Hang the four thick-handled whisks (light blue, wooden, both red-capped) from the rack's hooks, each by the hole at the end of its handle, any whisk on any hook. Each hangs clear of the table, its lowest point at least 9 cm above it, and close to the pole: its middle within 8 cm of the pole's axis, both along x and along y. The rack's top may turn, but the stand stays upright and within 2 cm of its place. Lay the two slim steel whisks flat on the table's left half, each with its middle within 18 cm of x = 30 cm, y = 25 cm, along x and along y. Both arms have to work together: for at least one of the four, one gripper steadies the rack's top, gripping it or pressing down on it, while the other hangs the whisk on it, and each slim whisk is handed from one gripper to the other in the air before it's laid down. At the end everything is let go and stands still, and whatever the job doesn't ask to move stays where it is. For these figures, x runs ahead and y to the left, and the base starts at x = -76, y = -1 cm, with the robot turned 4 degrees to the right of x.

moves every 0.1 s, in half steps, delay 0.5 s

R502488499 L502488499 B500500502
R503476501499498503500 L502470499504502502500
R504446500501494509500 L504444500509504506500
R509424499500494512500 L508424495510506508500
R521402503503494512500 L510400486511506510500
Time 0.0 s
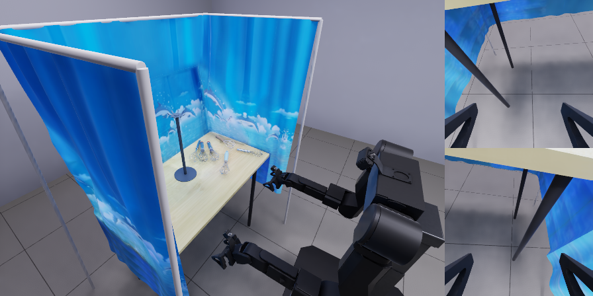C533 R569733513436552556557483580099e670711451 L494735394424553539553514584099e590711325

R525388503504492514500 L511384484514506510500
R519378497505490516500 L512370490515508512500
R515376493504490517500 L516370495513508513500
R507378481504492517500 L516370499513508513500
R500378478505492518500 L517370508515508512500
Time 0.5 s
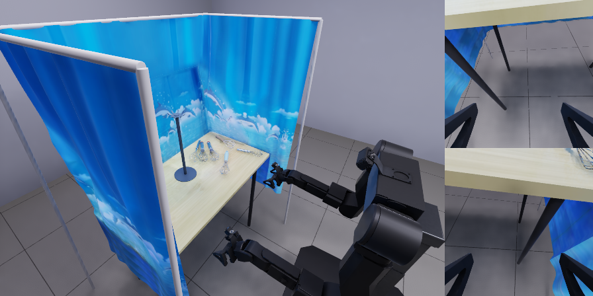C533 R569721510430549552554489583099e672711452 L497725394426551544555509583099e591711323

R494380468505490518500 L515366512514508515500
R491376470506492517500 L514360517515508516500
R489386472504492517500 L511374514514506515500
R488402474503492515500 L510392512513506513500
R494430483502496511500 L507420507509504511500
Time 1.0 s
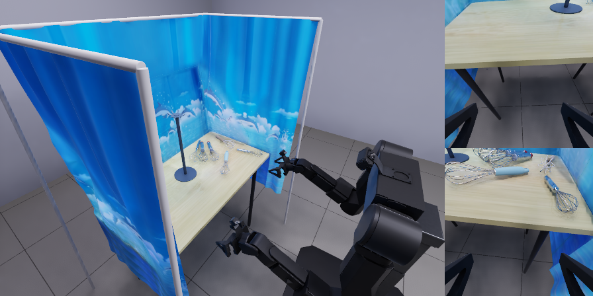C533 R572699506422541546549496587099e675710454 L501702394427544553560503580099e590710320

R493448485503496508500 L505440504507502507500
R495472489502498506500 L503464501505502504500
R497484495 L500474500503500505500
R498492497 L499482498
R498492497 L500482500
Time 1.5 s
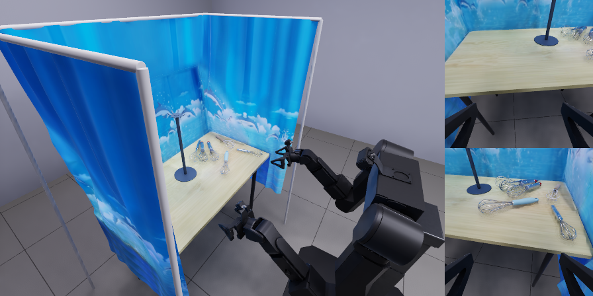C533 R570675500415532541543500590099e669709458 L504677398428533561565500576099e584709324

R498492497 L502482499
R498492497 L501482497
R499492498 L500484500
R499494498 L497490499
L499494498
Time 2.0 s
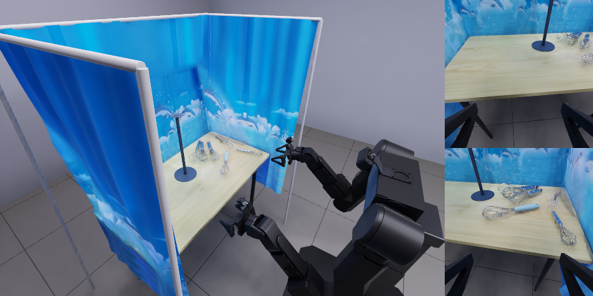C533 R569673499414530541543500590099e667709458 L505674398428532562565499576099e582709325

hold
hold
hold
hold
B505502499
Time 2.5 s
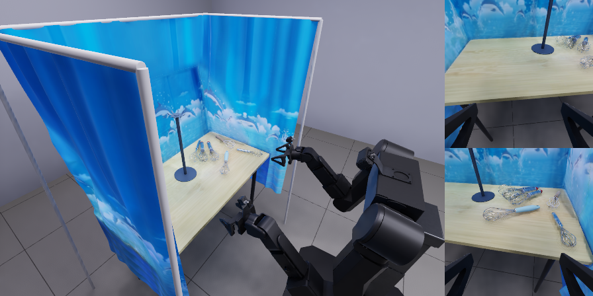C533 R569672498413529541543500590099e667709458 L505672398428530562565499576099e581709325

B509505498
B514507498
B517509498
B518509498
B519509497
B518509497
B518509497
B518510497
B518510497
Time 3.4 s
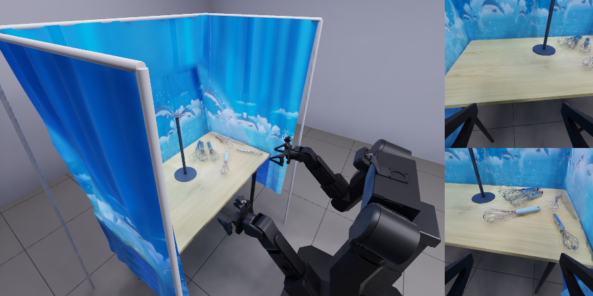C533 R566672499413529541543500590099e664709458 L501672399428530562565499576099e578708326

B518510497
B519509497
B519509497
B519509498
B518509498
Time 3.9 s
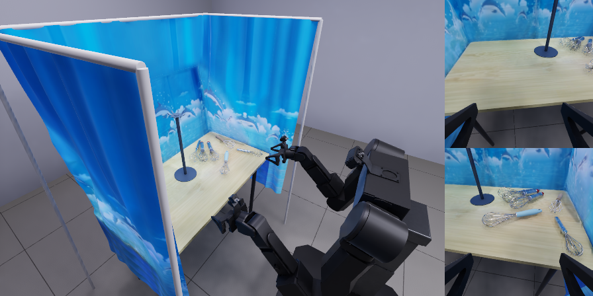C533 R561672500414529541543501590099e658709459 L496672401428530563566499575099e571708327

B518510497
B518510497
B518510497
B518509497
B518509497
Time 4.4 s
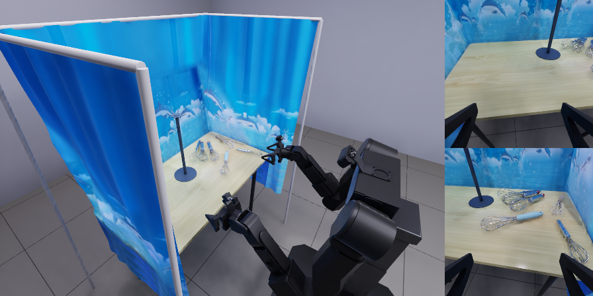C533 R556672502414529542544501590099e653709460 L490672403429530563566499575099e565708328

B518509497
B518509497
B519510498
B519510498
B519510497
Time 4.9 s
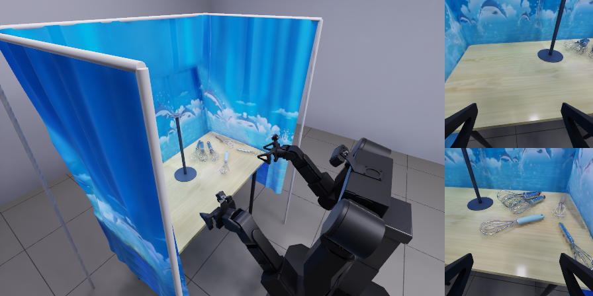C533 R551672503414529543545501589099e647709461 L484672405429530564567499574099e559708330

B518509497
B518509497
B518509497
B518509497
B518510497
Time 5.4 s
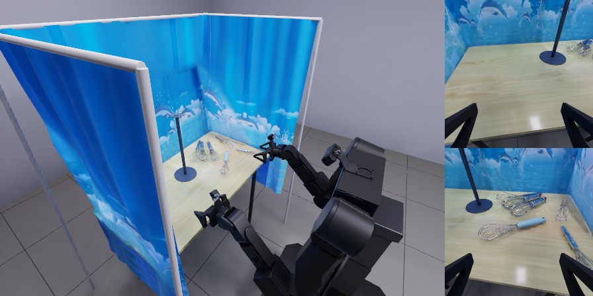C533 R545672505415529543545501589099e642709462 L478672406430530564567499574099e552708331

B518510498
B518510498
B518509497
B519509497
B519509497
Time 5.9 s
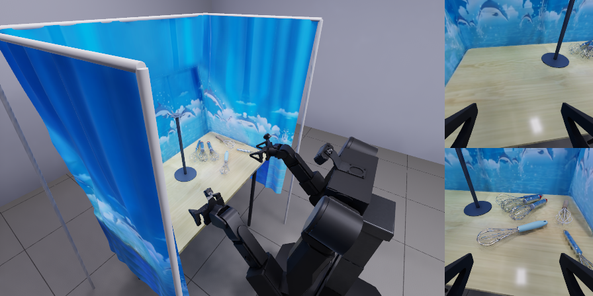C533 R540672506415529544546501589099e637709463 L472672409430530565568499573099e546708333

B519509497
B518510497
B518510497
B518510497
B518510497
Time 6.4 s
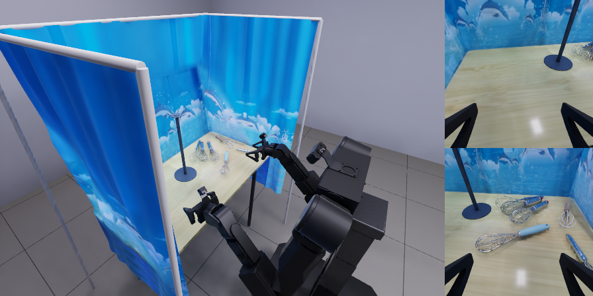C533 R535672508415529544546500589099e631709463 L466672411430530565568499573099e540708334

B518509498
B518509498
B518509497
B518509497
B518510497
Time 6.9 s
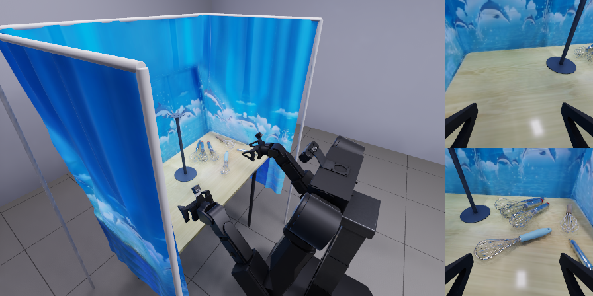C533 R530672510416529545547500588099e626709464 L461672413431530566569499572099e533708336

B519510497
B519510497
B519510498
B518509497
B518509497
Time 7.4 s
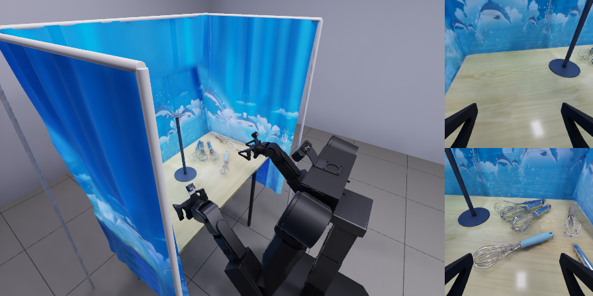C533 R525672511416529546548500588099e620709465 L455672415431530566569499572099e527708338

B518509497
B518509497
B518510497
B518510498
B518510498
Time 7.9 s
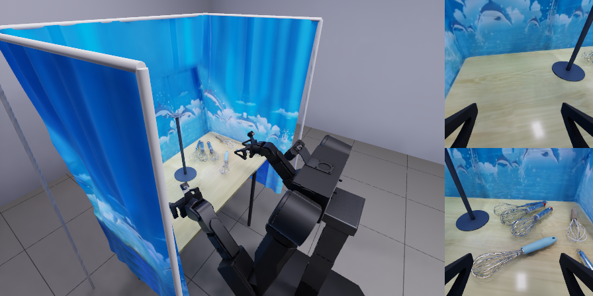C533 R520672513416529546548500588099e615709466 L449672417432530567570499572099e521708339

B518509497
B518509497
B518509497
B518509497
B518510497
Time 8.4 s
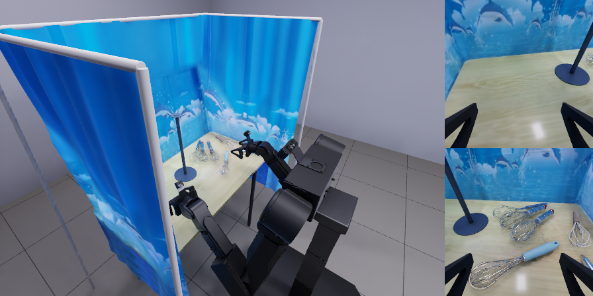C533 R515672515417529547549500587099e610709468 L443672419432530567570499571099e514708341

B519510497
B519510498
B519510498
B518509497
B518509497
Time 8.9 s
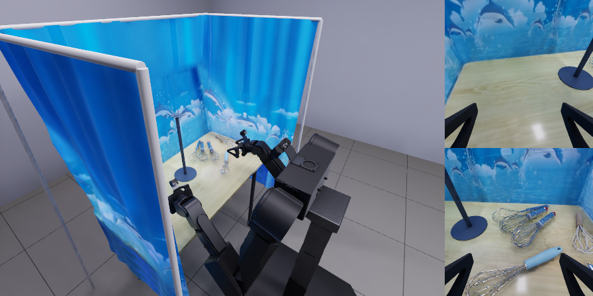C533 R510672516417529547550500587099e604709469 L438672422433530568571499571099e508708343

B518509497
B518509497
B518510497
B518510497
B518510497
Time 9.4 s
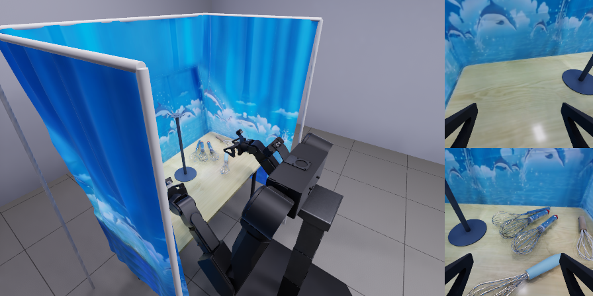C533 R505672518417529548550500587099e599709470 L432672424433530568571499570099e502708345

B518510498
B518509498
B518509497
B519509497
B519509497
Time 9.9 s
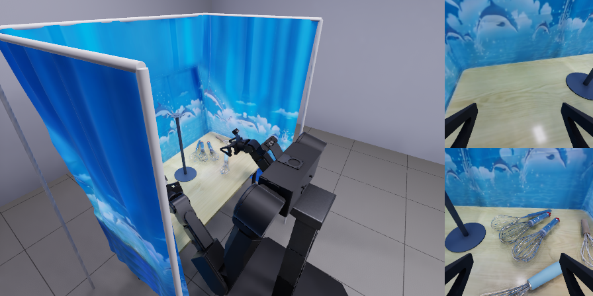C533 R500672520418529548551500586099e593709471 L426672426434530569572499570099e496708347

B519510497
B518510497
B518510497
B518510497
B518509497
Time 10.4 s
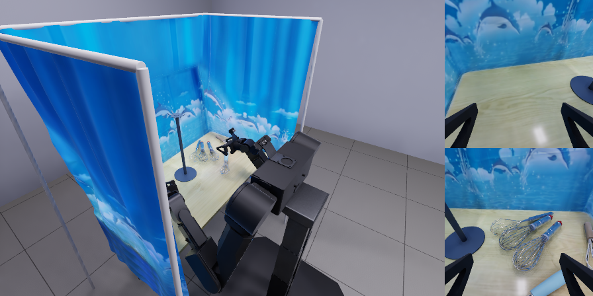C533 R495672522418529549551500586099e588709472 L421672429434530569572499569099e489708349

B518509498
B518509498
B518510497
B514508498
B509505499
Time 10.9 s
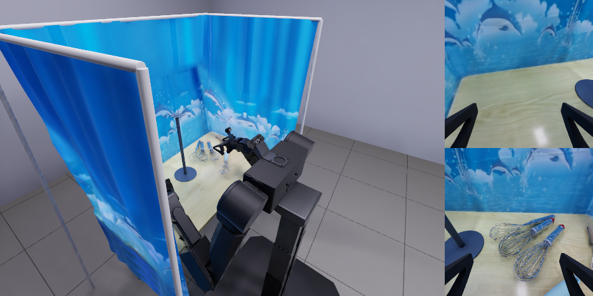C533 R490672524418529550552500585099e583709473 L415672431435530570573499568099e483708350

B505503499
hold
hold
hold
hold
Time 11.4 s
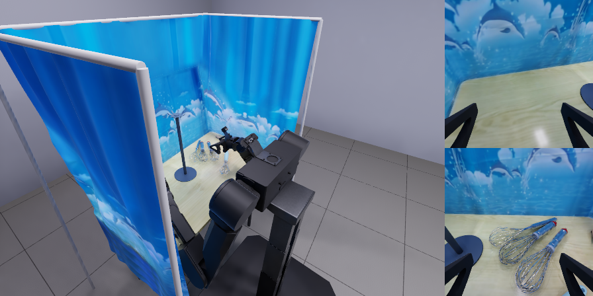C533 R485672526418529550552500585099e578709475 L410672433435530570573499568099e478708352

R509504505501500494460
R517510512501500492460
R536522522502500483460
R555534535503502475470
R565536545504504473486
R566546539500504472500
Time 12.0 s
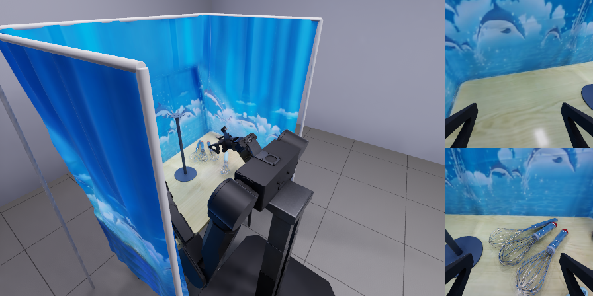C533 R485672526419530550553500585086e579708476 L409672433435530570573499568099e477708352

R560546536501504473500
R560542536501502473500
R565548535500502472500
R562544538501504473500
R563544536500504472500
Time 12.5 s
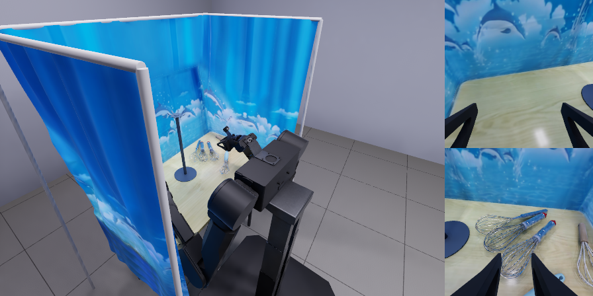C533 R495677532425542551552490585034e587705481 L409672433435530570573499568099e477708352

R565542535499504470500
R562538535499504473500
R562536532499504473500
R568536532498504468500
R557526529498504476500
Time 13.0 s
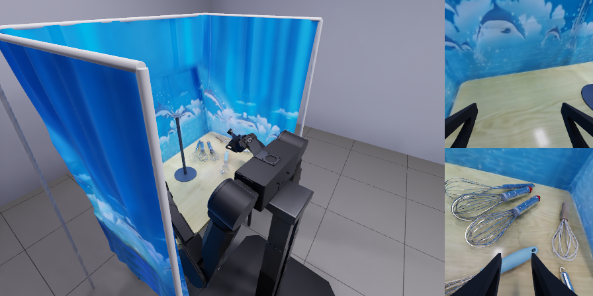C533 R507686539436556552549477584034e600699485 L409672434435530570573499568099e477708352

R551518528498504476500e541454528
R550518521497502474500e541450531
R550518521498500473500
R530520509496500483500
R525520505496500485500
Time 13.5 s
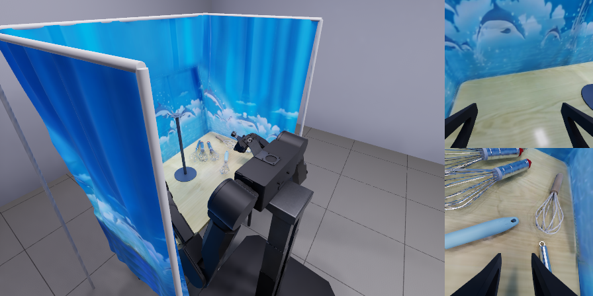C533 R520693546451569553544467583034e609692490 L409672434435530570573499568099e477708352

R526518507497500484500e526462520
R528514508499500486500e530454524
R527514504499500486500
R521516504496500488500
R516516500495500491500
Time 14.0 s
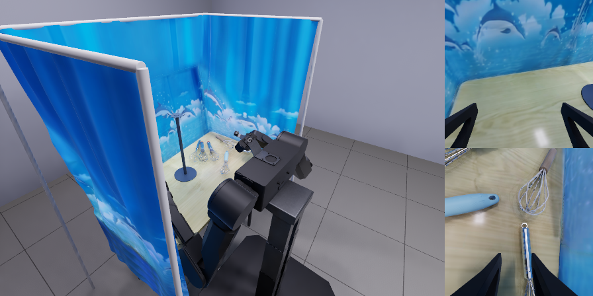C533 R528695550463576553541462583034e615684495 L409672434435530570573499568099e477708352

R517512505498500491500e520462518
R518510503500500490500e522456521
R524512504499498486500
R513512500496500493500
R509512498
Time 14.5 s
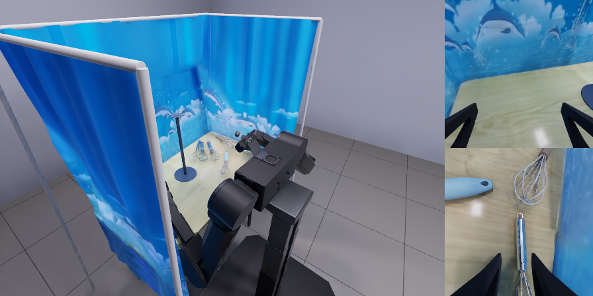C533 R532696552469579553538459583034e619678498 L409672434435530570573499568099e477708352

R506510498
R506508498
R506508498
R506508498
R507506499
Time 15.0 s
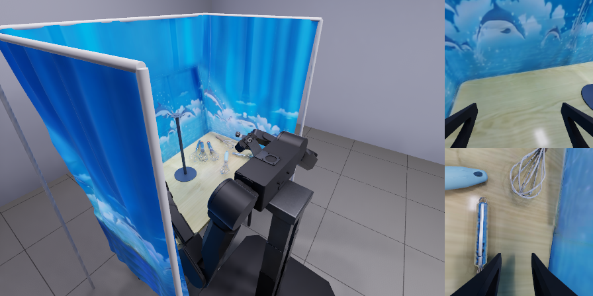C533 R534697553472580553537458583034e621673501 L409672434435530570573499568099e477708352

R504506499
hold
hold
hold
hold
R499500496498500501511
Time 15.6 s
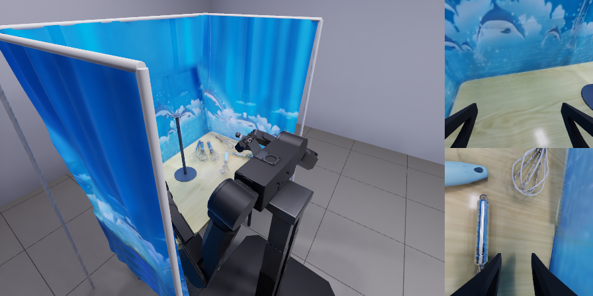C533 R535698552473581552536458583034e621673501 L409672434435530570573499568099e477708352

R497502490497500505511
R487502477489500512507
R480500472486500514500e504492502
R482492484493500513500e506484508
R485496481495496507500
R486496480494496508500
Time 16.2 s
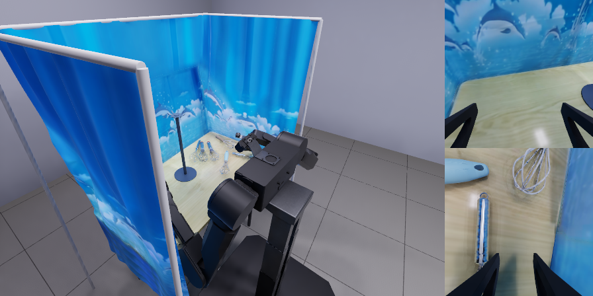C533 R535698552473582551536459584041e621673501 L409672434435530570573499568099e477708352

R484496480492498509500
R485496481494498508500e502488506
R486494486496498508500e505482509
R488496482497496505500
R487494484495498507500
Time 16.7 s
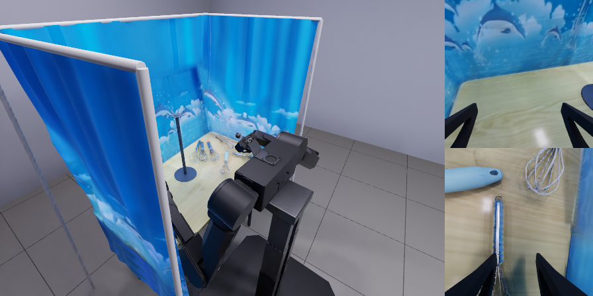C533 R533700548467584543539471587045e622671501 L409672434435530570573499568099e477708352

R487496487497498505500
R491494492e502490506
R493492495e504488507
R495492494
R495492497
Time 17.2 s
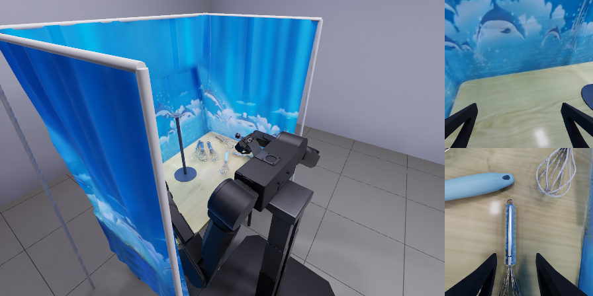C533 R531700545463585538540478589045e623670502 L409672434435530570573499568099e477708352

R493492495
R495494497
R496494498
R497496500
hold
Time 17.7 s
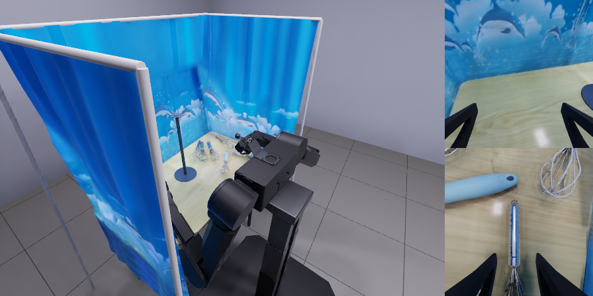C533 R530700544462585537540479589045e623669502 L409672434435530570573499568099e477708352

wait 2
R498502501501500502495
R497506503500502503495
R498512504
R499516506e499492506
R498520504e499492506
R504524505
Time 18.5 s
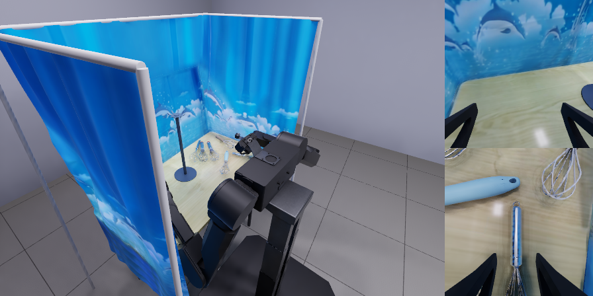C533 R529700543461584538540479589043e623669502 L409672434435530570573499568099e477708352

R506518511
R508518509
R506520508
R506522508
R507522505
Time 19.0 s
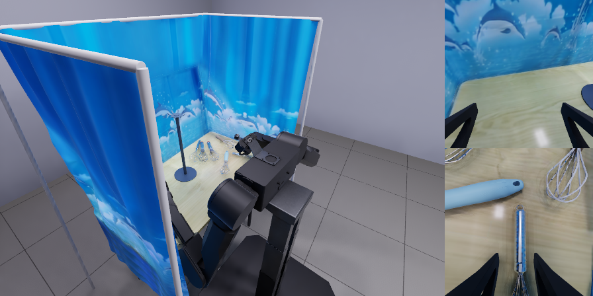C533 R528702543459583537540480589040e623669503 L409672434435530570573499568099e477708352

R508524504
R508526504
R510526502
R508528501
R506528501
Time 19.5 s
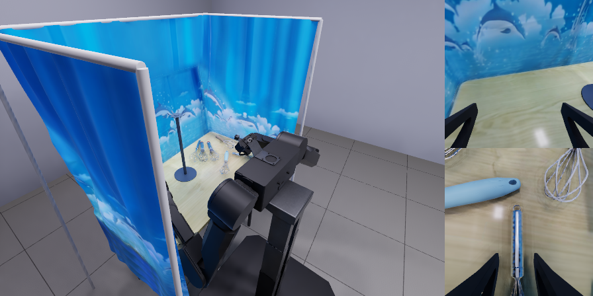C533 R528703545459583538541479589040e623669503 L409672434435530570573499568099e477708352

R507530499
R507528499
R507528499
R506528498
R506526498
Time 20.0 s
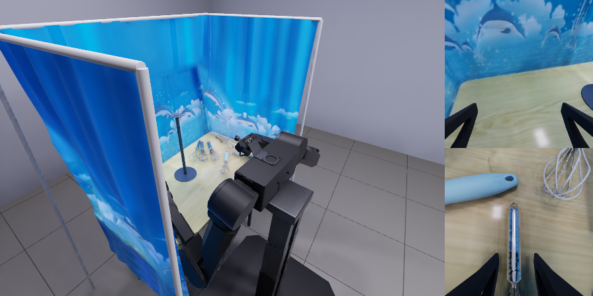C533 R528706546459583539541478589040e623670502 L409672434435530570573499568099e477708352

R506524498
R506520498
R506518498
R506516498
R506516498
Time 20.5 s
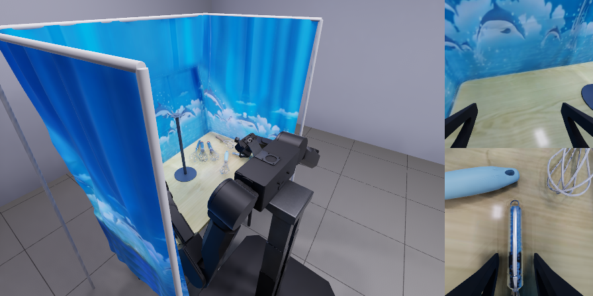C533 R528709546459583539541479589040e622670502 L409672434435530570573499568099e477708352

R506514498
R506514498
R504512499
R500500500500500500500
hold
hold
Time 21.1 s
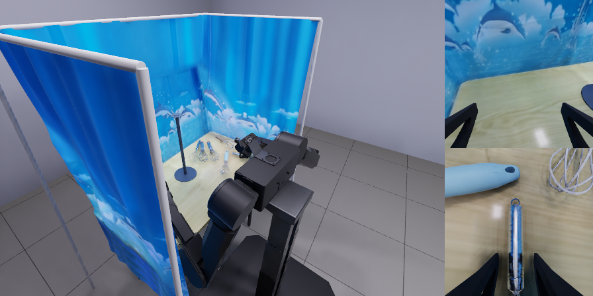C533 R529710546460583539541479589040e622671502 L409672434435530570573499568099e477708352

hold
R500500500500500500460
R500500500500500500460
R500500500500500500475
R500500500500500500484
R500500500500500500484
R500500500500500500484
hold
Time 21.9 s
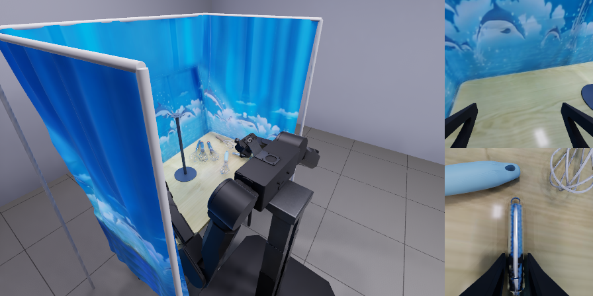C533 R529710546460583539541479589016e622671502 L409672434435530570573499568099e477708352

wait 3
R500492500 L509496505503500497460
R502482499 L518490509506498495460
R499462496498500501490 L542474520514494491461
R496446493497498500490 L560460529520492489482
R484438487497496505490 L575452542524496488500
R475432485498494510490 L570450538524494488500
R469432484497494513490 L565448535524494488500
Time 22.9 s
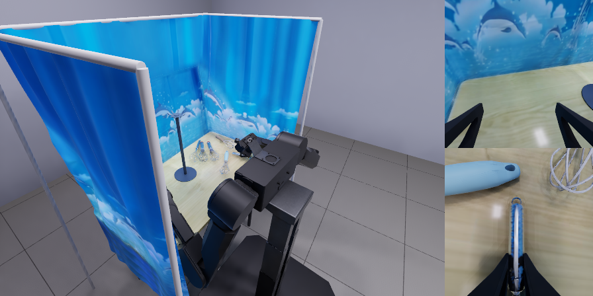C533 R529710546460583539541479589016e622671502 L410672433435531569572497569065e479709355

R460438470493494516490 L563452536525498490500
R453446458490494519490 L562458535525498490500e522498546
R448448455491492520490e484498513 L557470531521496488500e511498530
R445456449486492521490e482500512 L553482534518504493500
R448462442487488519490 L545494533521506491500
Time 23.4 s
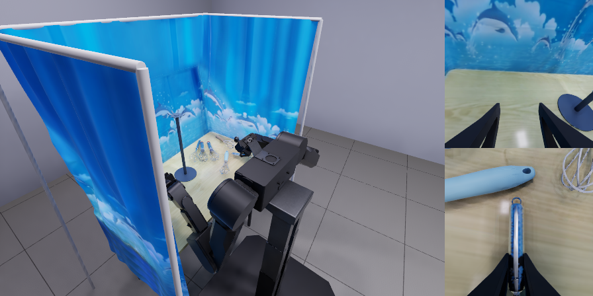C533 R527704539458586529539488592017e622670503 L424666440432530567564477574045e489712370

R448462442487490519490 L545508530521506488500e527504498
R444464437485490520490 L540522530520508486500e514506473
R444464435484488521490e471514508 L537528532516512492500
R447462438484490521490e470508511 L527536527516508492500
R467470463494492512490 L521532519508506491500e494504464
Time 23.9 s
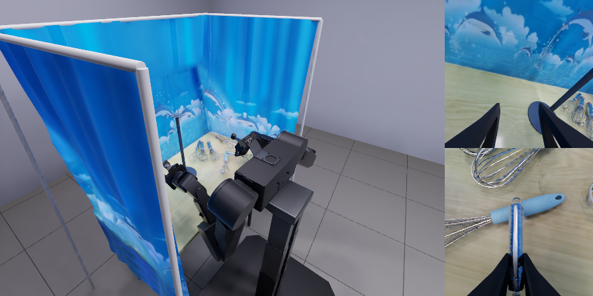C533 R517696529446583516536505593017e618673504 L435659448433522571559458569045e495713379

R464470462493492513490 L521534522508508491500e482502463
R455470449487492516490 L524524529514512499500
R444464435484490521490 L523536528516508492500
R465468457491492515490e476504509 L519540520507508489500e503502475
R466470461490492513490e476500512 L518536522507506489500e491500474
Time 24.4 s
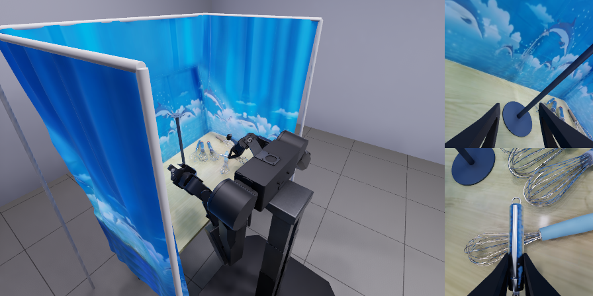C533 R507692516436577502529522593017e612677504 L442662453438514577558442557045e501714376

R461468455489490514490 L523526528515510496500
R450462445487490519490 L525536531516510492500
R463472455490492513490 L517540517505506491500
R465470457490492513490 L515540519504506489500e499500480
R458466452485492517490 L522524524515508490500e493498482
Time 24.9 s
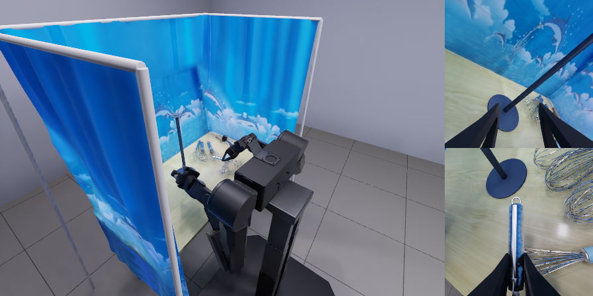C533 R497689505428569489521537590017e605683503 L446668458444506582558431544045e502715369

R447462438484490521490 L528534528512510493500
R467472457490494513490 L518534519505506493500
R468472461490494513490 L526532520503510485500
R463468455488492517490 L537518524508516481500e495500494
R465470457489492514490 L532514520506512485500e489498493
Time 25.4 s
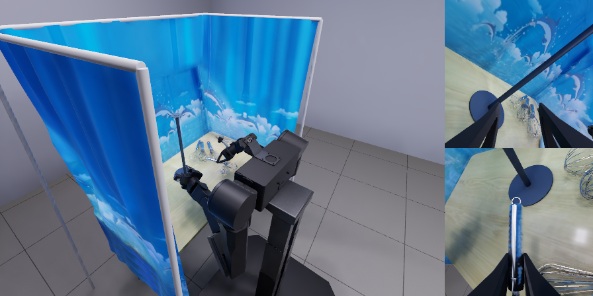C533 R488685494422558477512550586017e597689501 L451671465450495586556422528045e503715365

R476478471494494508490 L535508518500514487500
R483480485496498508490 L533500515499514483500
R484480487496498508490 L537488514502514483500
R490488490 L526480510504508489500e482498507
R495490497 L519480505502506493500e471498503
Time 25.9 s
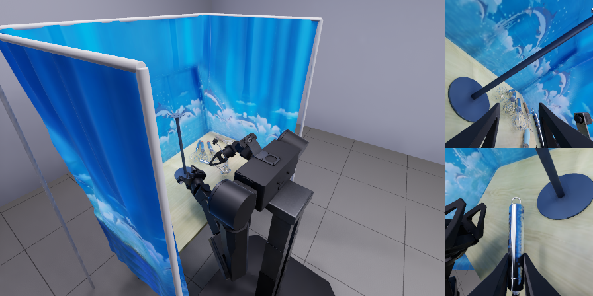C533 R479681482418546466501561579017e588695497 L458675469457493590549415516045e504715364

R496490501 L518478506500510497500
R496488501 L517478505503508495500
R497488503 L518480506503508495500
R497488500 L518482506503508495500e477498506
R498490501 L516478507503506495500e474496509
